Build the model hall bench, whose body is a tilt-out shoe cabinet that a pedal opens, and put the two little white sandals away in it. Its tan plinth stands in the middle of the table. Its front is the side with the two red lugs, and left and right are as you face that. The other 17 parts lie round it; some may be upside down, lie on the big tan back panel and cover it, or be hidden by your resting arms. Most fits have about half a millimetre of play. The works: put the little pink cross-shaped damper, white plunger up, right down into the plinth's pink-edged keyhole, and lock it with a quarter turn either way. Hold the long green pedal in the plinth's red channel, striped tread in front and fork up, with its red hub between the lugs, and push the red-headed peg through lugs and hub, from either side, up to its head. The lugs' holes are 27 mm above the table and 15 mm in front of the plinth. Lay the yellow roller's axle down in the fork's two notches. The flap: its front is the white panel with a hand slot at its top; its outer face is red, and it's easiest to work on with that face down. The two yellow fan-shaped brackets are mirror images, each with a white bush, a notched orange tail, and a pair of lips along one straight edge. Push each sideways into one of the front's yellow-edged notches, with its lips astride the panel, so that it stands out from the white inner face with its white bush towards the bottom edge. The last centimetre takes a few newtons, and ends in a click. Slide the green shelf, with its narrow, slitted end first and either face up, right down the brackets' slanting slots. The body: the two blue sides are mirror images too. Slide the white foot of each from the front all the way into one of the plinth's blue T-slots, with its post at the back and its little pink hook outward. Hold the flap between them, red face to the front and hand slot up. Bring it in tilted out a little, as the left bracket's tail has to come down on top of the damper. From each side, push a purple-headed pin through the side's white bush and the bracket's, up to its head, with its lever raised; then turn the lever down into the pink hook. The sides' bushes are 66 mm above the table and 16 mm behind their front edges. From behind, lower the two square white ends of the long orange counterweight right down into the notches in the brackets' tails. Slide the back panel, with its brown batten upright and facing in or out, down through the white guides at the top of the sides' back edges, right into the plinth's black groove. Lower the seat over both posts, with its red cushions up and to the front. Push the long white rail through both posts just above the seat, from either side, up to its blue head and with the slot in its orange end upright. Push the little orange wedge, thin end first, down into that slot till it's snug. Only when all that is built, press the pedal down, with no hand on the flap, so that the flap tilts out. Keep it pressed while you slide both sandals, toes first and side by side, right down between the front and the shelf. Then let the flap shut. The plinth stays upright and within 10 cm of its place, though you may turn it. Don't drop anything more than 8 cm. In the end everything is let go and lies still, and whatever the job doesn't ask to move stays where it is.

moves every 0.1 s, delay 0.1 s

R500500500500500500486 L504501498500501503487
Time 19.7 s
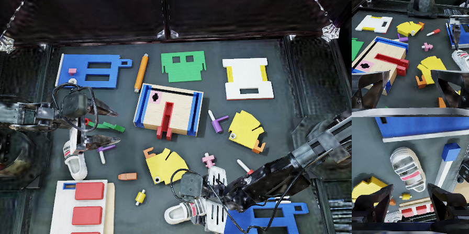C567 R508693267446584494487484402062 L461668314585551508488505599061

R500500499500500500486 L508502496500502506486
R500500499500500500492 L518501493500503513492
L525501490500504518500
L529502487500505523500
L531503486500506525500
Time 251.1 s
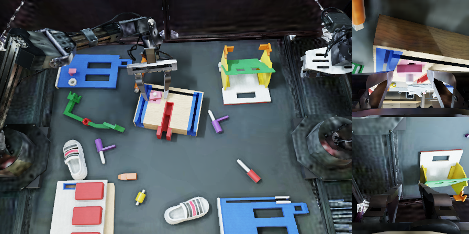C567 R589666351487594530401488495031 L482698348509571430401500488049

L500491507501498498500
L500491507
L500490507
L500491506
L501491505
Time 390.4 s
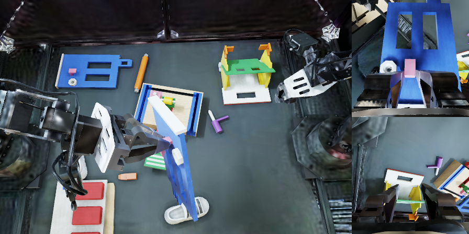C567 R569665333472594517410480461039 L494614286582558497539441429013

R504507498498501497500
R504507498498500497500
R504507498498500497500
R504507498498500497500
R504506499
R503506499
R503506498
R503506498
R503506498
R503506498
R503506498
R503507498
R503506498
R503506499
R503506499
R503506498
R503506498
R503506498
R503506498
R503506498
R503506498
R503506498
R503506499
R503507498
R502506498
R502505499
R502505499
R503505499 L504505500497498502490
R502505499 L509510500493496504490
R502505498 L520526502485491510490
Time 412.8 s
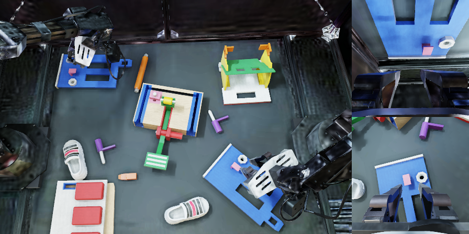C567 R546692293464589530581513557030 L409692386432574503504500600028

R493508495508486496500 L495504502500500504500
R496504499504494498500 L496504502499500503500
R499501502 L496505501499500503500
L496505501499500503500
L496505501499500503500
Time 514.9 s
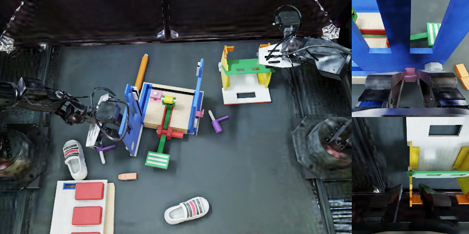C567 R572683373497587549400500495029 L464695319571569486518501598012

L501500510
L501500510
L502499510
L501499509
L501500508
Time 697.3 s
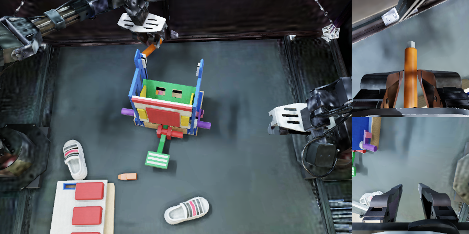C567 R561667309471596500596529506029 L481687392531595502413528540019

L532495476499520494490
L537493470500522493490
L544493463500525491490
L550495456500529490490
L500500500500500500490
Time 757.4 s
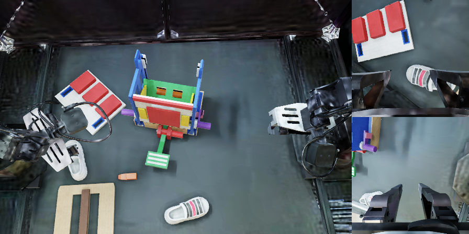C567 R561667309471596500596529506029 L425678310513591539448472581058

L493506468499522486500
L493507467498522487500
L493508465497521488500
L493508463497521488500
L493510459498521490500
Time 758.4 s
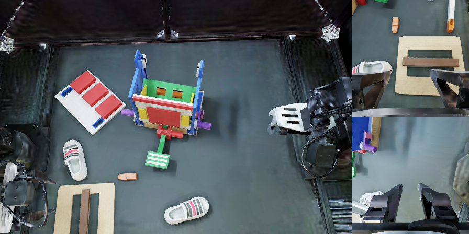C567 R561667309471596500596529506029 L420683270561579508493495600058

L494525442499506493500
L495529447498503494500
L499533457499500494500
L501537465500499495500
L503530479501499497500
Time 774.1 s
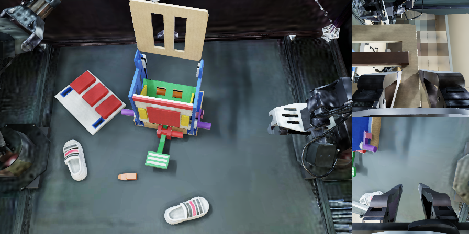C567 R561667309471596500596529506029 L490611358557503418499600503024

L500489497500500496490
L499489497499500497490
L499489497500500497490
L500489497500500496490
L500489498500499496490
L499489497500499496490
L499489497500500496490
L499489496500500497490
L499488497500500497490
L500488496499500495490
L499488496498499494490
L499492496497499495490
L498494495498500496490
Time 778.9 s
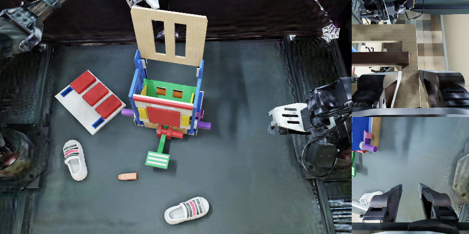C567 R561667309471596500596529506029 L489616358557498418501600499023

L497489493501500495490
L498490493501499496490
L498489493501500496490
L498488493501500496490
L498488493501500496490
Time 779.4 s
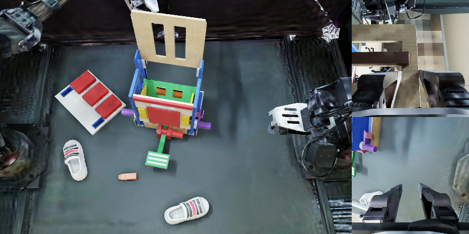C567 R561667309471596500596529506029 L489618358557498418502600499023

L499488494500500496490
L500488495501500496490
L500488495501500496490
L500487495501500496490
L500487496501499496490
L500487495501500496490
L500488495501500496490
L499487496501500496490
L500487495501500496490
L499487496501500496490
L500487495501500496490
L500487495501500496490
L500487495501500496490
L500487495501500496490
L500487495501500496490
L500487496501499496490
L499487496501500496490
L500487495501500496490
L500487495501500496490
L500487496501499496490
L499487496501500496490
L500488495500500496490
L500487495501500496490
L500487495501500496490
L499487496500500496490
L500487495501500496490
L500487495501500496490
L499488495501500496490
L498490494500500496490
L499492495500499496490
L499495495500499496490
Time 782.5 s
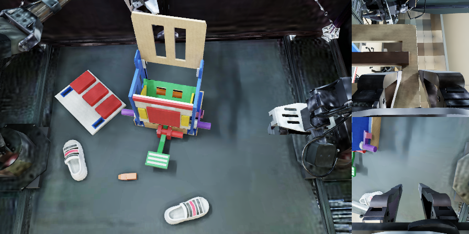C567 R561667309471596500596529506029 L489619358557498418502600499023

L499495495500500497490
L499494496500500497490
L500495496
L501496497
L500496496500500497490
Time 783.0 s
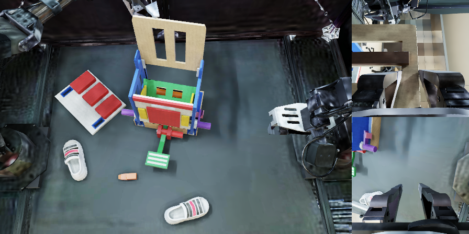C567 R561667309471596500596529506029 L489621358557498418502600499023

L501499496
L501501497
L501500497
L501502498
L501503498
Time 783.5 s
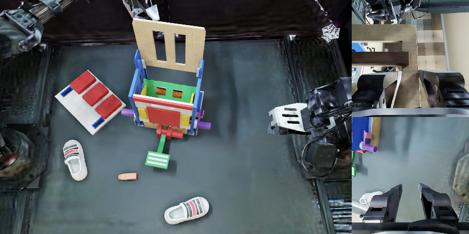C567 R561667309471596500596529506029 L489623358557498418502600499023

L501503498
L502504497498500498490
L501503497
L502503498
L502503498
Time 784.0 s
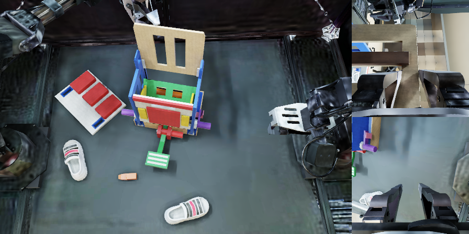C567 R561667309471596500596529506029 L489627358557498418502600499023

L501503497
L501503497
L502503496
L502503497
L502503497
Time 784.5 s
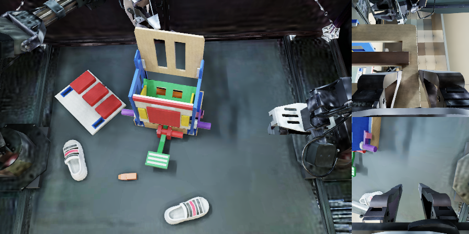C567 R561667309471596500596529506029 L489631358557498418502600499023

L502503497
L502502497
L502503497
L502503497
L502503498
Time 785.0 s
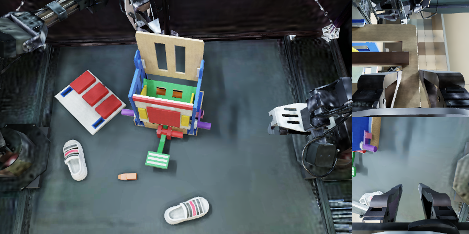C567 R561667309471596500596529506029 L489634358556498418502600499023

L503503498499499498490
L503504497
L503503497
L502503497
L502503497
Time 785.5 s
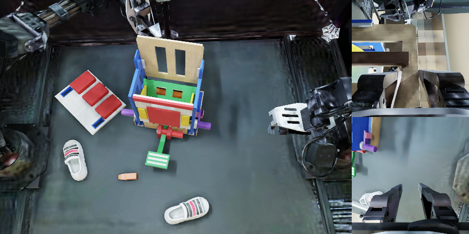C567 R561667309471596500596529506029 L489638358557498418502600498023

L502502497
L503502498
L503503497
L503504497
L502504498
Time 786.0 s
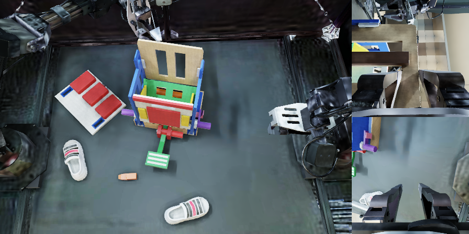C567 R561667309471596500596529506029 L489641358557498418502600498023

L502503497
L503502497
L503503497
L503504497
L503503497
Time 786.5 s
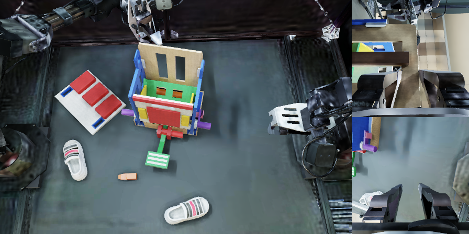C567 R561667309471596500596529506029 L489645358557498418502600498023

L503503497
L503503497
L503504497
L503504497
L503503497
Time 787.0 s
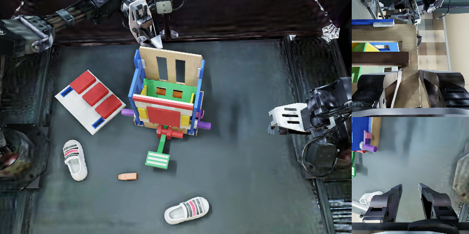C567 R561667309471596500596529506029 L489649358556498417502600498023

L503504497
L503503498
L503502497
L503501497
L503502497
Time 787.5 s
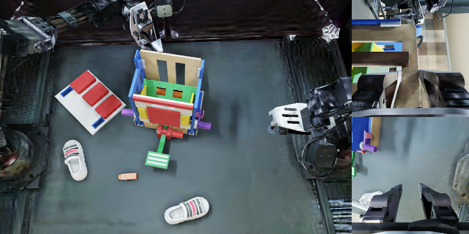C567 R561667309471596500596529506029 L489652358556497417502600498023

L504498498
L503493498501499497490
L503492498501499497490
L503492498501499497490
L503491497500500497490
L503492498500499497490
L503492498500499497490
L503491498500499497490
L503491498500499497490
L503491498501499497490
L503492498500499497490
L503491498500499497490
L502492498500500497490
L503491498500499497490
L503492498500499497490
L503492498500499497490
L503491498501499497490
L503491498500499497490
L503491498500499497490
L503491498500499497490
L503491498500499497490
L503491498500499497490
L503491498500499497490
L503491498500499497490
L503491498500499497490
L503491498500499497490
L503492498500499497490
L502495500
L502499501499498498490
L502502502
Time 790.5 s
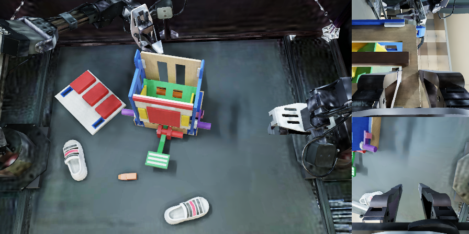C567 R561667309471596500596529506029 L490654358556498417501600498023

L502503502499498499490
L503502501
L502502501
L502502500
L502502500
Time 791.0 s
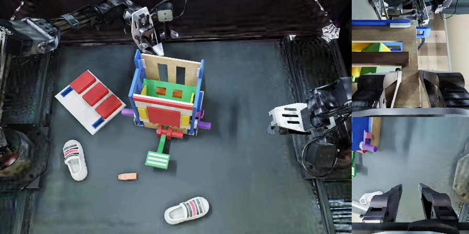C567 R561667309471596500596529506029 L490657358556498417501600498023

L502501501
L502502500
L502502500
L503503501
L504501499
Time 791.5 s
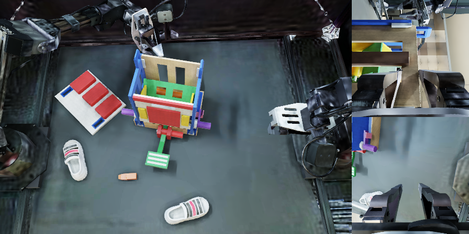C567 R561667309471596500596529506029 L490657358556497417501600498023

L505498498501499498490
L504498498
L504498499
L504499499
L504499500
L504499499
L504499499
L504499499
L504499499
L504499499
L504500499
L504498499
R497500500501497499471 L504497500
R494500500503494498471 L504497502501498498490
R484503500509487493484 L504492502501498498490
R477506499514480487500 L504485501502498498490
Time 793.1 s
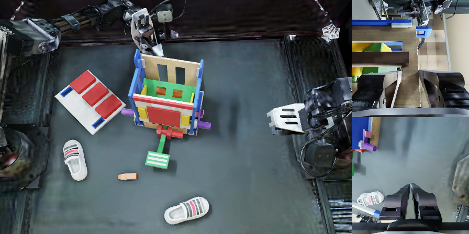C567 R560668310474596501596526511000 L489657358556497417502600498023

R469510498518473483500 L504484501502498498490
R466512499520471482500 L504484500502498498490
R462512500522470483500 L504487499501498498490
R460512500523470483500 L504490498501499498490
R458513501524469483500 L503490498
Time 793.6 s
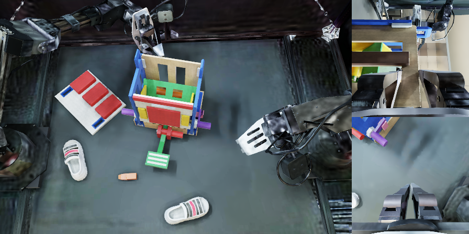C567 R548673309493598520588497547000 L490657358557498418500600497023

R456512501524469484500 L504490498
R455512502525470484500 L503490498
R453512503525471484500 L503489499501499497490
R451512505526472483500 L503490499
R449512505527472483500 L503490498
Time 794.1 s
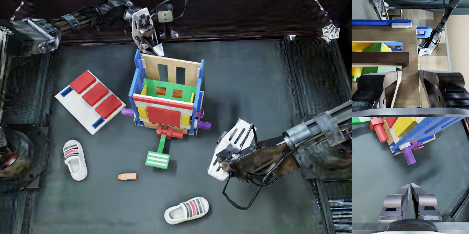C567 R527682310502583556548450572000 L490657358557498418500600497023

R450511508527474483500 L503490499
R450510511527476483500 L503489499501499497490
R457507517525481485500 L503490498
R465503522523485487500 L503490499
R477498519516491491500 L503490499
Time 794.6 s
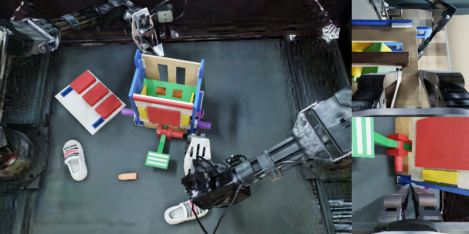C567 R509691313496558581509419558000 L490657358557498418500600497023

R485493516511495494500 L503490499501499497490
R492491508506497498500 L503490499
R495490502504498500500 L503489499501499497490
R497489500 L503489499501499497490
R497489500 L503490498
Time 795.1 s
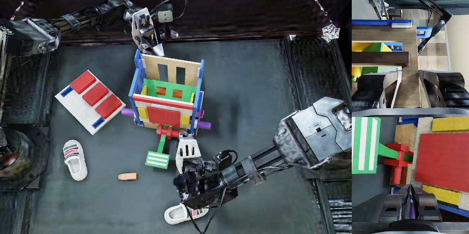C567 R503693318494546589496411546000 L490657358557498418500600497023

R497488499 L503490498
R497488499 L503490499
R498490499 L503490499
R498491499 L503490499
R498490500 L503490499
R498490499 L503490498
R498491499 L503490498
R498490499 L504490498
R498490499 L503490499
R498491499 L503489499
R498490499 L503490499
R498490499 L503490498
R498491499 L503490498
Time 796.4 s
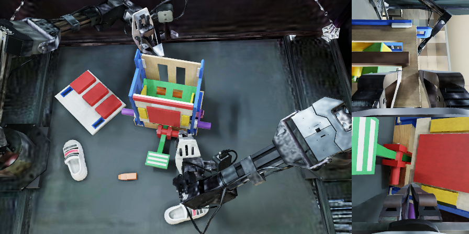C567 R503693318494545589496410544000 L490657358557498418500600497023

R499491499 L503490499
R499492499 L503490499
R499492499 L503490499
R498491499 L503490499
R498491499 L503489499501499497490
R498492498 L503491499
R499492499 L503490499
R499492499 L503490499
R499492499 L503490499
R498492499 L503491499
R501492504 L503490499
R503491509 L503490499
R502491508 L503490499
R503491510 L503489499501499497490
R503493511 L503489499501499497490
R503493512 L503490498
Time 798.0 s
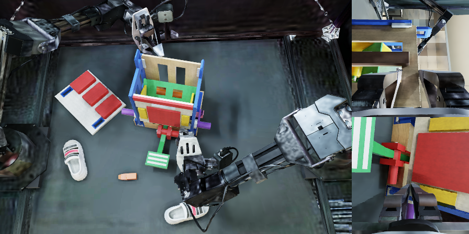C567 R503692320493544589495410544000 L490657358557498418500600497023

R502492511 L503490499
R502492510 L503490499
R502493509 L503490499
R500493505 L503490499
R498494501 L503490499
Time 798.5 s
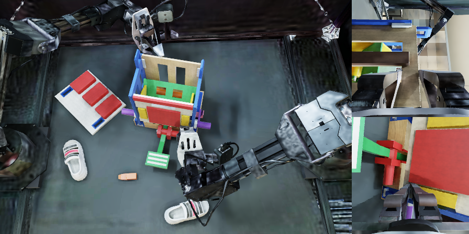C567 R504692323493544589494410544000 L490657358556498418500600497023

R499494501 L503490499
R499494501 L503490499
R499494501 L503490499
R498493502 L503489499501499497490
R499494502 L503490498
R499494502 L503489499501499497490
R499494501 L503490498
R499494502 L503490499
R500496502 L503490499
R500496502 L503490499
R501497502 L503489499501499497490
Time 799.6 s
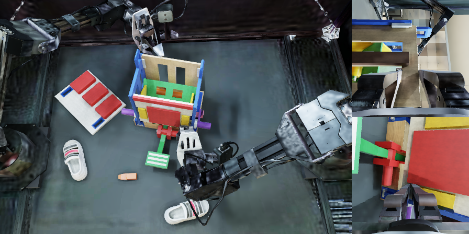C567 R503692323493544589495410544000 L490657358557498418500600497023

R500497502 L503491499
R500497501 L503490499
R500497501 L503490499
R500497501 L503490499
R500497501 L503489499501499497490
R501498501 L503490499
R500497501 L503490499
R500497501 L503491499
R500498501 L503490499
R500497501 L503491499
R500497501 L503490499
R500497502 L503491500
R500497501 L503491499
R500497502 L503490499
R502500503500500500500 L503491499
R504504504500500498500 L503491499
R505505506 L503491500
R505505505 L503491499
R504502506 L502491499
R504499506 L503491499
R503499505500501500500 L502490500
R500498503 L502491499
R500498503 L503490499
R500499503 L503490499
R501499503 L503491499
R501498503 L503491499
R501499503 L502491499
R500498503 L503490499
R500498504 L503491499
R501499503 L503491499
R501499503 L502491499
R501499503 L502491499
R500499503 L502491499
R501499503 L503491499
R501499503 L503491499
R501498503 L503491499
R501499503 L502492499
R501499503 L502492499
R501499503 L502492499
R501499503 L503491499
R501499503 L503491499
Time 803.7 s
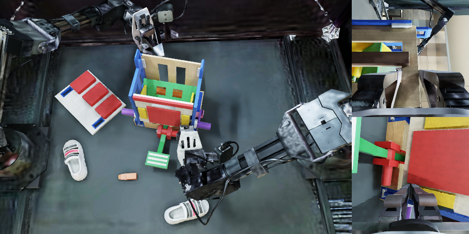C567 R503691323493545589495410544000 L490657358557498418500600497023

R500499503 L502491499
R501499503 L502492499
R500500502 L502492499
R501500503 L502492499
R501500503 L502491498
R500499502 L502492499
R503502505 L502492499
R504505506501500498500 L502492499
R505506507 L502492499
R505506507 L501492499
R505505507 L501492499
R502502506 L501493498
R500498503499501501500 L501495499
R501499503 L501497499
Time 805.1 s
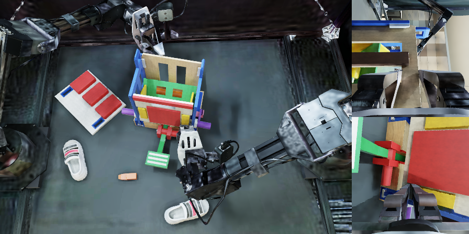C567 R503692323492544589494410544000 L490656358557497418501600497023

R501499503 L501495499
R501499504 L501495499
R501500504 L501497499
R501501505 L501497499
R501501504 L500497499
R501500504 L501498499
R500500504 L501498499
R501501504 L501498499
R501500504 L500497499
R501501503 L501497499
R501500504 L500498499
R501500504 L501498499
R500500504 L501497500
R501501504
R501501504 L501498499
R501500504 L501498499
R501500504
R501500504 L500498499
R500500503 L500498499
R500500504
R501500504
R501500504
R500500504
R501501503
R501500503 L499502501499499500490
R501501504 L497507502
R501500504 L497507502
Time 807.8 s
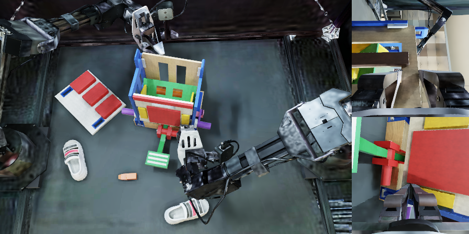C567 R503691323492545589495411544000 L490655358557497418502600498023

R501501504 L496508503498499500490
R501501504 L496509504497498499490
R501500504 L496511504497498500490
R501500504 L496513504497499501490
R500500504 L497515503498499502490
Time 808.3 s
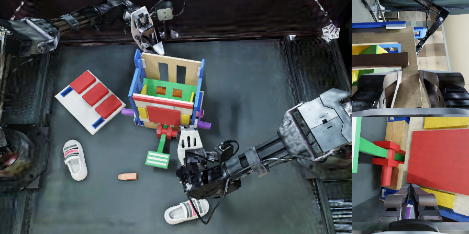C567 R503691323492545589495411544000 L490656358558495419505600498023

R501500503 L496516504498499503490
R501500504 L496517504498499503490
R501500504 L497517503498500503490
R501500504 L498515502498500503490
R501501504 L499513502498500502490
R501500503 L499513502
R501500504 L499513501499501503490
R501500503 L499514502498500503490
R501500503 L499514502498500503490
R501501504 L499513502
R501501504 L499514502498500503490
R501500503 L499514502498500503490
R501500504 L499513502
R501500503 L499514502498500503490
R501501504 L499514502498500503490
R501500503 L499514502498501503490
R501500504 L499514502498501503490
R501501503 L499514502498500503490
R501501503 L499514502498500503490
R501500504 L499514502498500503490
R501500504 L499514502498500503490
R501500503 L499514501498500503490
R501500504 L499514502498500503490
R501500504 L499514502498500503490
R501500504 L499514502498500503490
R501501503 L499514501498500503490
R501500504 L499514501498500503490
R501500503 L499514501498500503490
R501501503 L499514502498500503490
R501500503 L499514502498500503490
R501500503 L498513503499500504490
R501501504 L498513504499500504490
R501500503 L498510502500501505490
R501500502 L500505499501502505490
R501500503 L499510499500502505490
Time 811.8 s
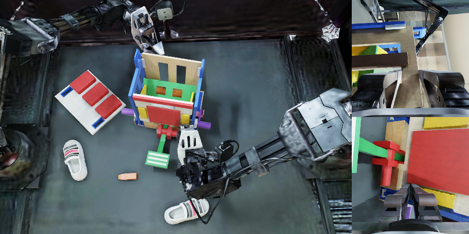C567 R503691324492545589495411545000 L490655358558495419506600499023

R501501503 L499514500499501504490
R501501503 L499516500499501504490
R501500503 L499518499498501505490
R500500502 L498521499498501505490
R501500502 L499518500498501505490
R501500502 L499515501499501504490
R501500503 L499516501498501504490
R501501503 L500516500499501504490
R501500502 L499516501499501504490
R501500503 L499517501498501505490
R501500502 L499517501498501504490
R501501502 L499516501499501504490
R501500503 L500516500498501504490
R501500503 L499517501498500504490
R501500503 L499516501499500504490
R501500502 L499516501499501504490
R501500502 L499516501498501504490
R501500503 L499516501498501504490
R501500502 L499516501499501504490
R501501502 L500517501499501504490
R501500503 L499516501498500504490
R501500503 L499516501498501504490
R501500502 L499517501498501504490
R501501502 L499516501498501504490
R501501502 L500516500498501504490
R501500503 L500516501498500504490
R501500503 L499517501498500504490
R501501502 L499516501498501504490
R501501503 L499517501498501504490
R501501502 L499517501498501504490
R501501503 L500517501498500505490
R502502502 L499517501498500505490
R501504501501501499500 L498518501498501505490
R501503500 L497521502497501506490
R501503498501500499500 L496525503497501508490
R501501498 L495527503497500508490
R500499499501501500500 L496529503497500508490
L495529502497501507490
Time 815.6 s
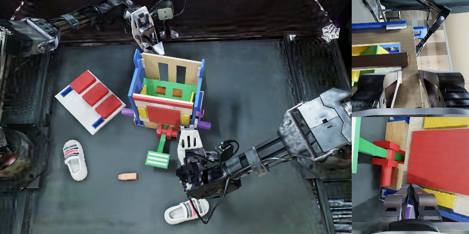C567 R503691324492545589495411545000 L490656358557497418506600500023

L495532503497501507490
L495532502497501507490
L495530502497500507490
L495528502497500507490
L495527502497500507490
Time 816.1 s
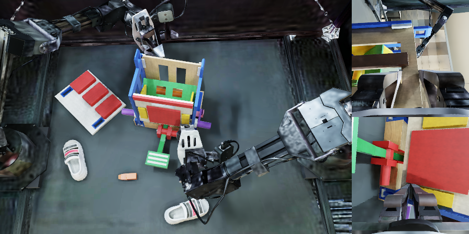C567 R504691324493545589496411544000 L490658358557497418506600500023

R500503499 L496525502497501507490
R499502499 L496521501498501507490
R499501499 L496521501498501507490
R499502499 L497520501498501506490
L496520501497501506490
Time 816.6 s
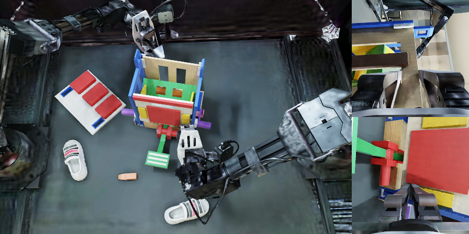C567 R504691324493544589496410544000 L490659358557497418505600500023

R500502499 L496520501497501506490
R499501499 L497520501498501506490
R500502499 L497520501497501506490
L497520501497501506490
R500502499 L497520500498501506490
R500502499 L497520501497501506490
L497520501498501506490
L497520501498501506490
L497520501497501506490
L497520500498501506490
L497520501498501506490
L497521501497501507490
L496520501497501506490
L497520500498501506490
L497520501498501506490
L497519501498501506490
L497519501498501506490
L497520501497501506490
L497520501497501506490
L497520501497501506490
L497520501498501506490
L497520501498501506490
L497518501498500506490
L497517500498501506490
L498516500498501505514
L499516501498500504514
L499515500499500504512
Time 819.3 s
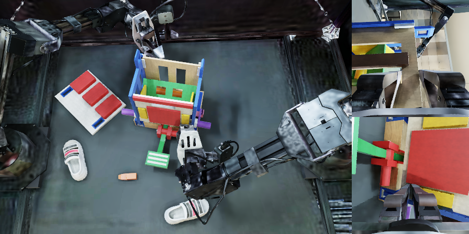C567 R503691324493544589496410544000 L490660358557497418505600500029

L498512501499500503500
L497512501498501504500
L497512502498501504500
L497512502498500504500
L497511503498500504500
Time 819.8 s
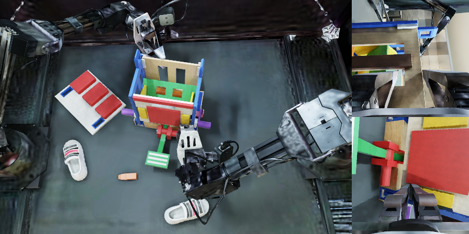C567 R503691324493544589496410544000 L491661358557497418505600500036

L497510502498500504500
L497511502498500504500
L497511502498500504500
L497511503499500504500
L497511503498500504500
L497511502498500504500
L497510502498500504500
L497511503498500504500
L497512502498500504500
L497511502498500504500
L497511502498500504500
L497511502498500504500
L496511503498500504500
L496511503498500504500
L497511502498500504500
L496511503498500504500
L496511503498500504500
L497511502498500504500
L496511503498500504500
R500502497500500499500 L496508504499500503500
R500504494500499498500 L495506507499500503500
R498504486500499499500 L493509509499500504500
R495501479499500501500 L492512511498500504500
R493496472496502509500 L492504514498499504500
R492491468493504516500 L492495516499499504500
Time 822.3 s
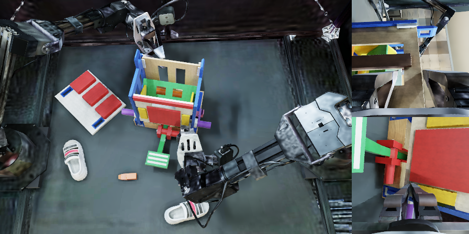C567 R504692321495545589497410544000 L491661358556497417504600500036

R493488467489507524500 L494484515500498504500
R493485467486510530500 L495477512500498505500
R494483464483512533500 L496467505502499506500
R495484464482514533500 L496459500504500507500
R497485463481515533500 L490455493507500512500
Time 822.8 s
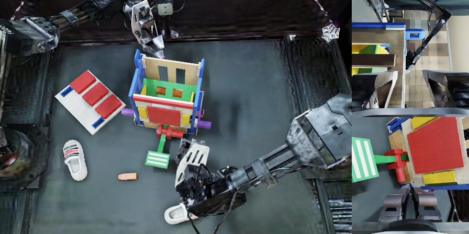C567 R503689309491556582538426555000 L490652361557500418498600499036

R498486462480516532500 L485454485510500516500
R498486461480517531500 L476459489514493521500
R499487461479519530500 L469467495517486524500
R500488461479520528500 L461488508518477526500
R499488460478521528500 L455506520518471526500
